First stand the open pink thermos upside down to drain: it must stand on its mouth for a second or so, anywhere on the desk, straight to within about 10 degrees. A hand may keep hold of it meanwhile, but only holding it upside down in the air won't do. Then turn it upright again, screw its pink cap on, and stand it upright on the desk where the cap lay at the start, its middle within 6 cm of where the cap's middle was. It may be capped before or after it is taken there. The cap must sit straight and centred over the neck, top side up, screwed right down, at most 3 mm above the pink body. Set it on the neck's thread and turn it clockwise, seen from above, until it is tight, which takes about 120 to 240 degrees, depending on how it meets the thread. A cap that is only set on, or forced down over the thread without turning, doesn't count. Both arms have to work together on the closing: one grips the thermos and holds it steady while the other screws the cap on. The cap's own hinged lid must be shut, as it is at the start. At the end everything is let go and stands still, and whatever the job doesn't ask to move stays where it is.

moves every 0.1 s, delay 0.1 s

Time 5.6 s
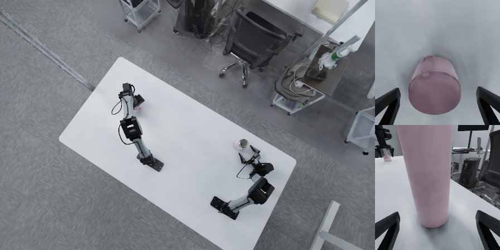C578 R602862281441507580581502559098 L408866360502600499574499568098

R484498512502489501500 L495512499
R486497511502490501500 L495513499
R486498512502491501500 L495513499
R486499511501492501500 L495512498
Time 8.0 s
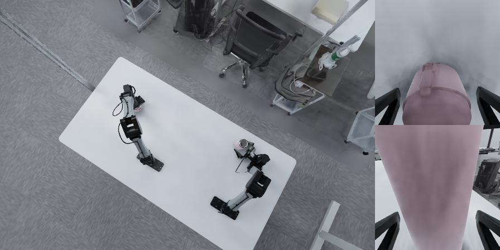C578 R595863288430505572572505569098 L408871360502600499573499568098

R496494503503497499500 L496502500
R496495502502497500500 L498502500
R496497502501497500500
R496498502501496500500
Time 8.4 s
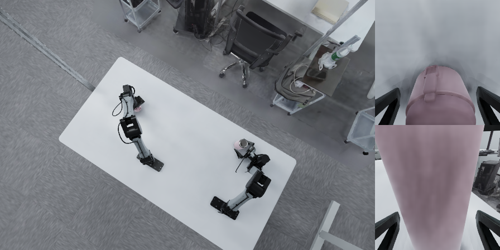C578 R595862289430505572572503569098 L407871360502600498573500568098

R496498502501496500500
R496496502502497499500
R496496502503497499500
R496496502503497499500
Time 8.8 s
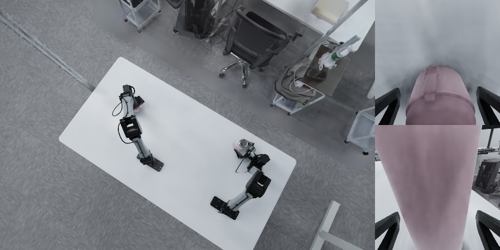C578 R595862289430505572572503570098 L407871360502600498573500568098

R496497502501497500500
R495499501500497500500
R496499502501497500460 L500500500500500500460
R496496502503497498460 L500500500500500500460
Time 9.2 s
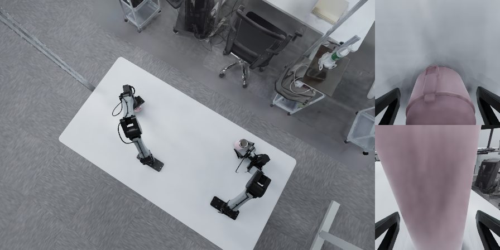C578 R595863289430505572572505569076 L407871360502600498573500568077

R496496502502497499460 L500500500500500500460
R496497502502497499460 L500500500499500501460
R496497502502497499460 L500500500499500501460
R496497502502497499460 L500500500500500501460
